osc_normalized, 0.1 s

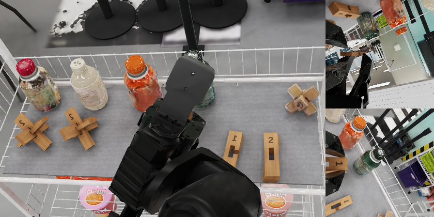R 560 -61 147, 76 2 -64, -29 -88 -38, 24. L 481 -33 133, 93 -35 9, -21 -32 92, 27. Camera 151 -202 733, 56 24 -79, 14 -97 -19

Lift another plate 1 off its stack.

[-0.001, -0.001, -0.002, 0.000, 0.000, 0.000, 1.00, 0.040, -0.008, 0.001, 0.003, 0.002, 0.003, 0.40]
